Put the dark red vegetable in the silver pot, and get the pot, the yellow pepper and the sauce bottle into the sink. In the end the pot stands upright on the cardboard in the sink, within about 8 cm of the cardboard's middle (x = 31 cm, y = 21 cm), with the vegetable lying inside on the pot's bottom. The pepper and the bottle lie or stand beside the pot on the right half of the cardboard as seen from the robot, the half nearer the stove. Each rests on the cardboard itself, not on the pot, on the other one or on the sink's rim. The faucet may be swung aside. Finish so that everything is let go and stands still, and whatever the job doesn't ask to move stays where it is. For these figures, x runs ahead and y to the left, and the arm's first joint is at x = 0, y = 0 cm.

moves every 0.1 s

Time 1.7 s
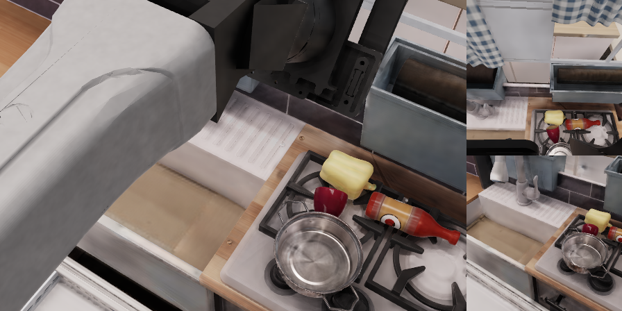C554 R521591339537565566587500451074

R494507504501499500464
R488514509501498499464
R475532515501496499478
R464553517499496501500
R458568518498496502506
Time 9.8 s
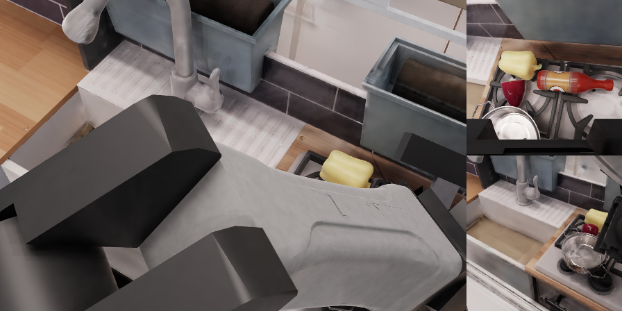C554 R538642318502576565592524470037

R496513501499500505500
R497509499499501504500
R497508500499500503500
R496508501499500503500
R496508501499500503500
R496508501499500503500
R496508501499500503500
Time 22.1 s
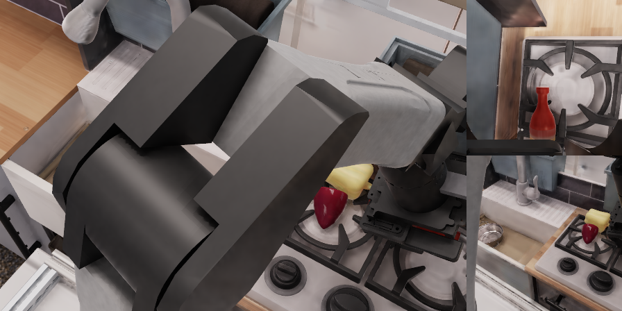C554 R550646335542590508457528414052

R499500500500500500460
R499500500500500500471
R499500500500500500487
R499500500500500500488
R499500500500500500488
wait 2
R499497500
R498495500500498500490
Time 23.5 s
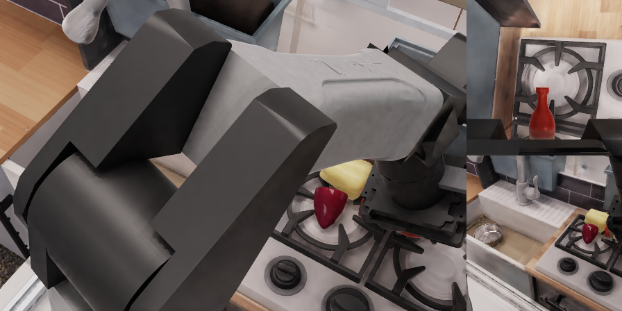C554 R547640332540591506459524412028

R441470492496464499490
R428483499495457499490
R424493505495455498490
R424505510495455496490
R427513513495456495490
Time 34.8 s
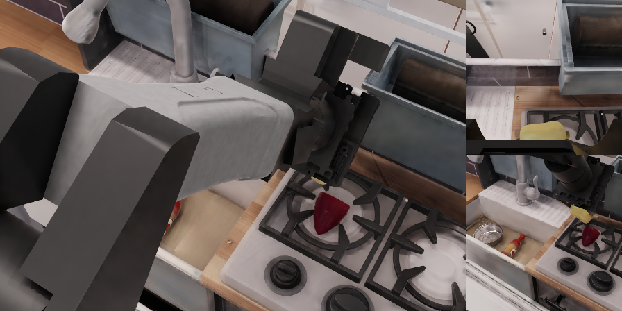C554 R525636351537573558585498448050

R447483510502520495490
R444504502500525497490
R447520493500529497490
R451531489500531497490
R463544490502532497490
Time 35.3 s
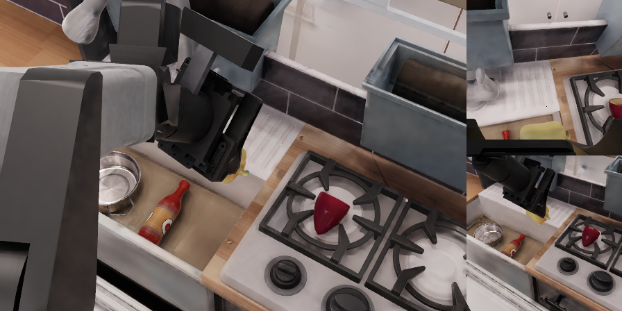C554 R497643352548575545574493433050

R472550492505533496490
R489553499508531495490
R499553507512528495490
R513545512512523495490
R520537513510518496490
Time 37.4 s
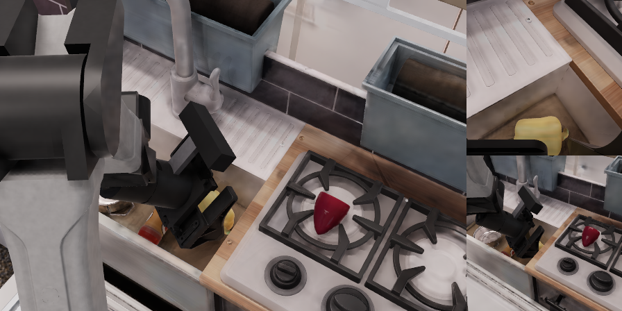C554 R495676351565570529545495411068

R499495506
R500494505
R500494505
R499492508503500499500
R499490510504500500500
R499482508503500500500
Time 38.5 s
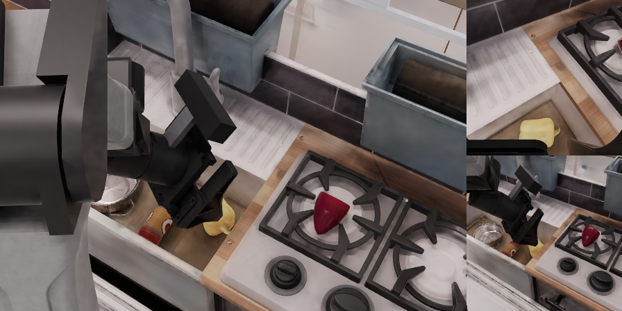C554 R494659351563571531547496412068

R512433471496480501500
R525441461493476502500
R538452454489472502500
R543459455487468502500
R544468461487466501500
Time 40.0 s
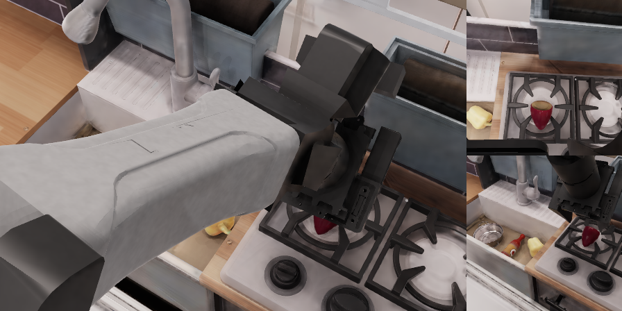C554 R527632331532582547587493452068

R503497503
R502498502
hold
hold
hold
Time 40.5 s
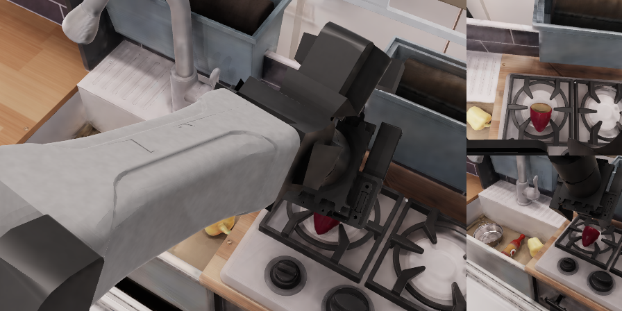C554 R528631331533581548588492454068

hold
hold
R503507505500501502493
R506515510500501503493
R507523512500501505500
R506528510499502506500
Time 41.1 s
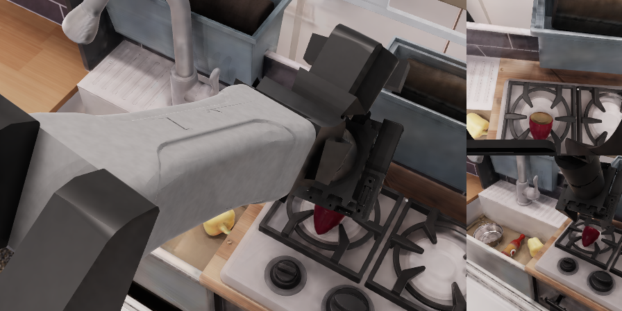C554 R530636335531582549589493454062

R505527509499502506500
R504525510500502505500
R503522508500503505500
R503521506500503505500
R501514503500502504500
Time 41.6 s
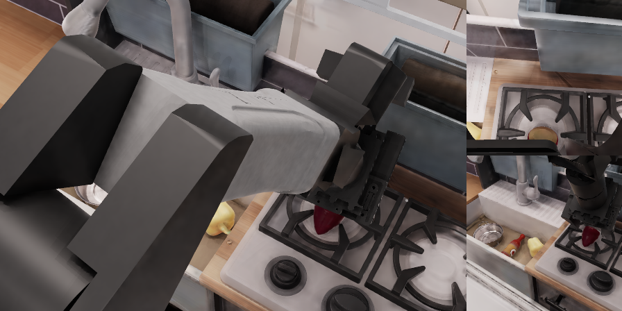C554 R533645339528583548589497454061

R500508500500501502500
R499503499
R499503498
R499503497
R499503497
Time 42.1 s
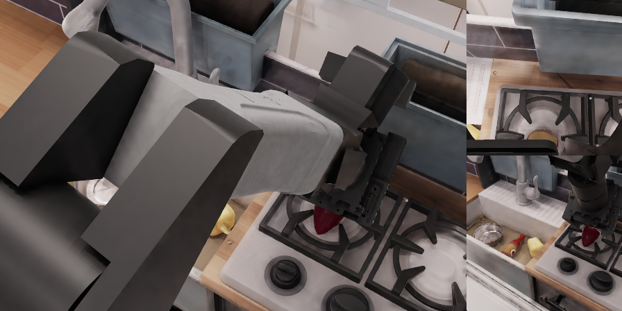C554 R533646339528583548589497454061

R498503498
R498503498
R498503498
R498503498
R498503498
R498503498
R498503498
R498503498
R498502498
R498502498
R498502498
R498502498
R498502498
R499502498
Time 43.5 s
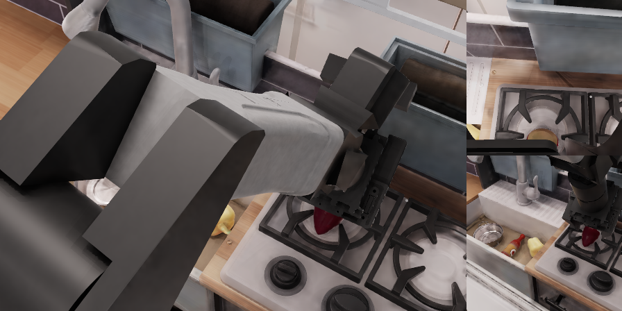C554 R533646339528583548588498453061

hold
hold
hold
R500500500500500500460
R500500500500500500460
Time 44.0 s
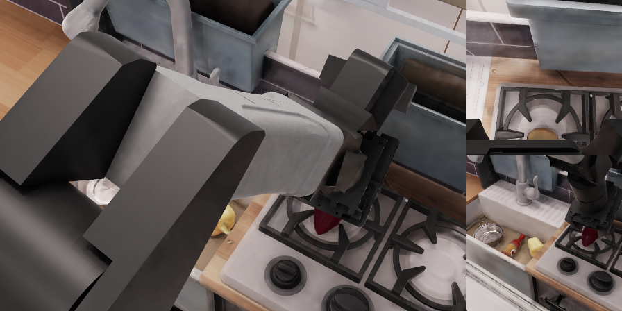C554 R533646339528583548588498453040

R500500500500500500473
R498500500499499501486
R499501500499500501487
R500500501500500500487
R500500501500500500487
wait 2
R498497503
R496494504501500500490
R495484504
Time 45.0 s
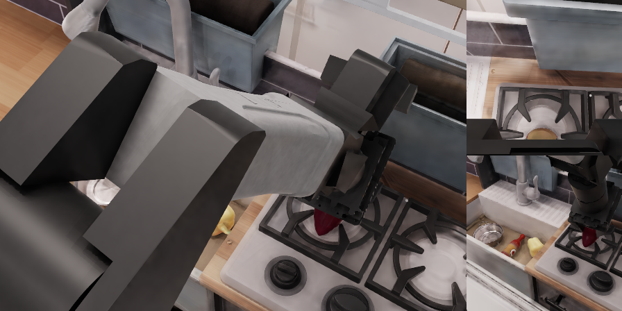C554 R533646338527584547588498452033

R493474505502500500490
R481471506504500501490
R469470509507500501490
R453475519513501501490
R441484521515503502490
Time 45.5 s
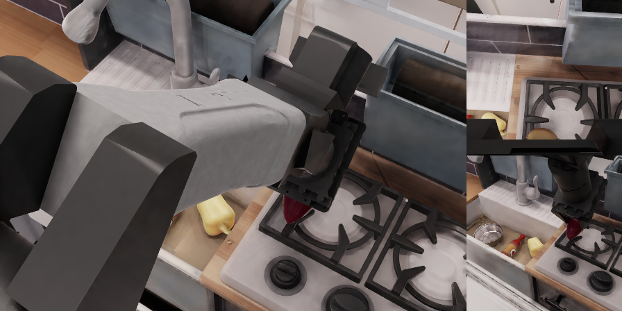C554 R520641341523583551589503454033

R432498522515504503490
R431506522515506504490
R433516519513509504490
R435522517511511503490
R439523521509511502490
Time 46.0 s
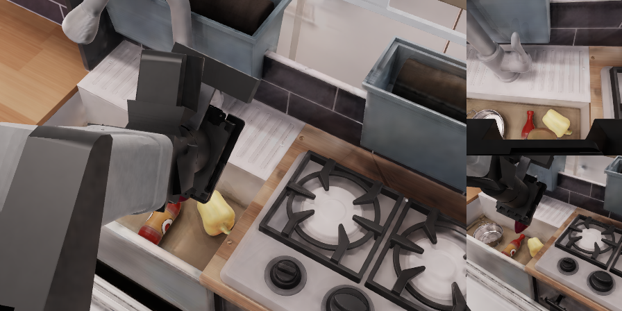C554 R488647351517574566590516459033

R442527524506512501490
R448531527502511499490
R450531531499511497490
R460525540498510495490
R466520546498509494490
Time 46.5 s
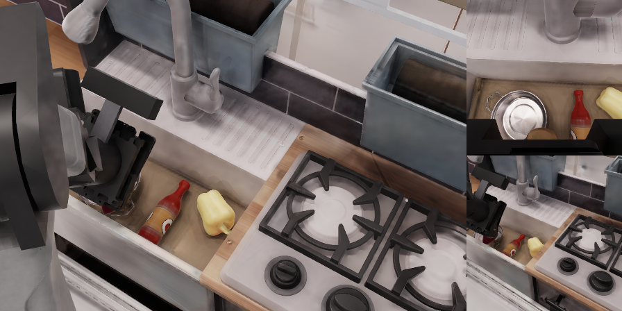C554 R463666358520580557589509455033

R479519541499508495490
R487521536500506495490
R496516528502505496490
R500514521502503497490
R502504516504502499490
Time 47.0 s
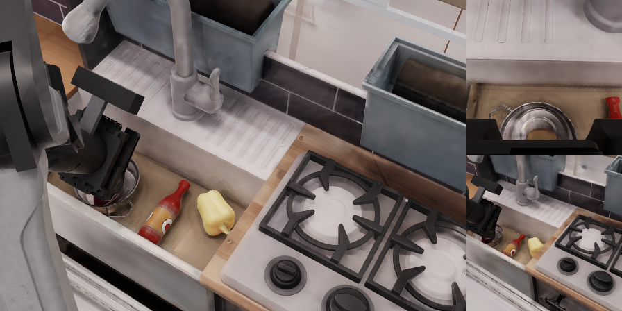C554 R458676366526582551587503451033

R502497516504501500490
R503497511
R501497510
R501497510
R501497510
R501497510
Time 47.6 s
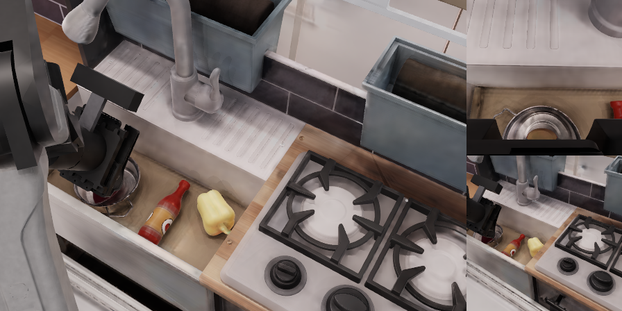C554 R458676368526581552587504451033

R501497508
R501497506
R501497504
R501497503
R501498503
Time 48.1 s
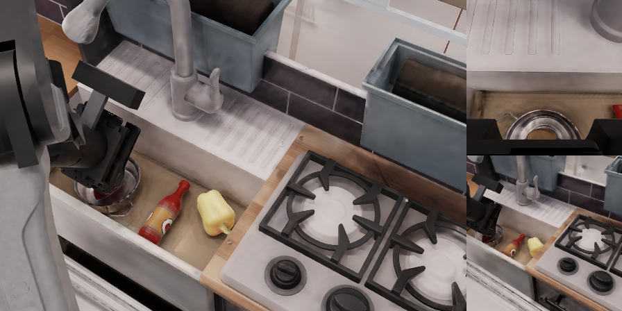C554 R458676369526581553587505450033

R500498502
R500498502
hold
hold
R501498497500500499515
R502498493499500499515
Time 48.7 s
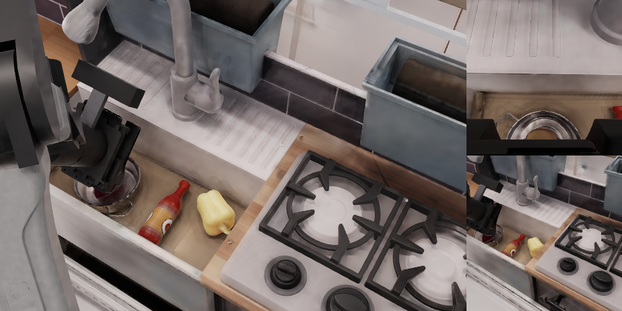C554 R458676369526581553587505450043

R502491492500500499512
R501484492
R501475489504498499500
R500467488508496499500
R499464481514493500500
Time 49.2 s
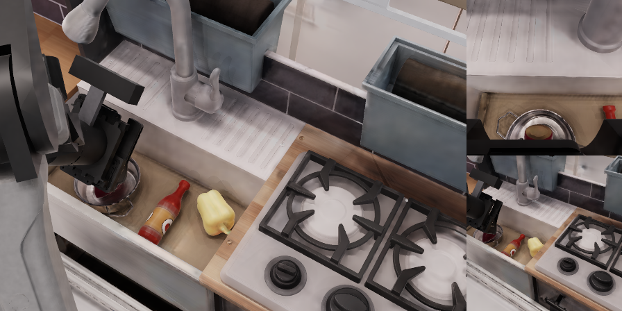C554 R459670369525577559587508452046

R500465473517490501500
R500468470510490500500
R499472473502492499500
R490476486494498499500
R482481493488503500500
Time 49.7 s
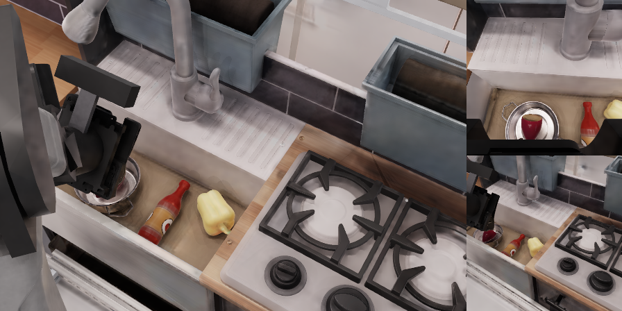C554 R460660360523574563591507458046

R477485502488506502500
R476483512494510504500
R484493507497509503500
R491501500499507502500
R496504496499504501500
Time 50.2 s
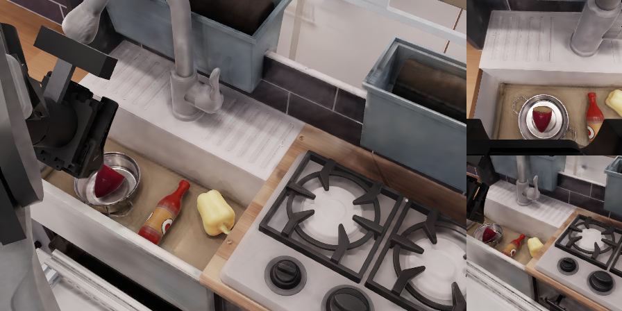C554 R455655362526580554588504452046

R497502497499503501500
R496501497
R496500498
R497501498
R498501499
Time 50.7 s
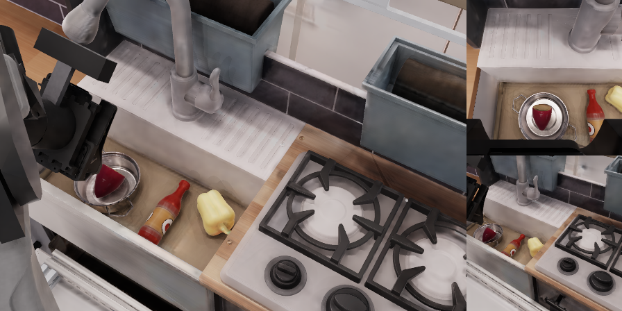C554 R454656362527580553587504450046

hold
hold
hold
hold
hold
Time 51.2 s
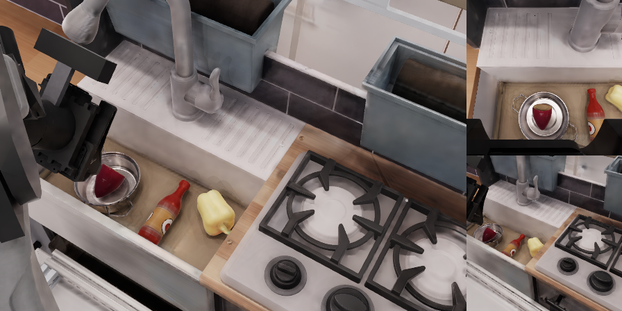C554 R454656361527580553586504450046

hold
hold
hold
hold
hold
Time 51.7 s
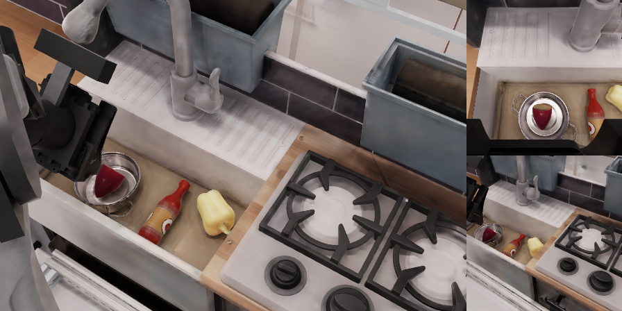C554 R454656361527580553586504450046

hold
hold
hold
hold
hold
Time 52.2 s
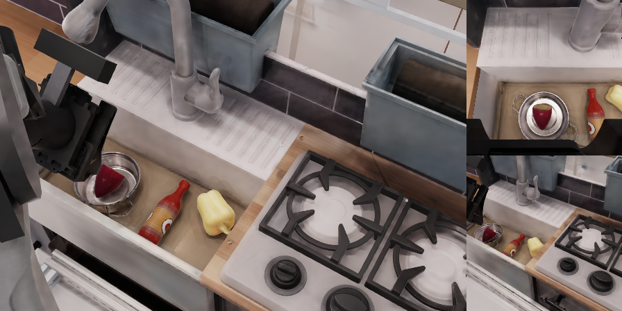C554 R454656361527580553586504450046

done
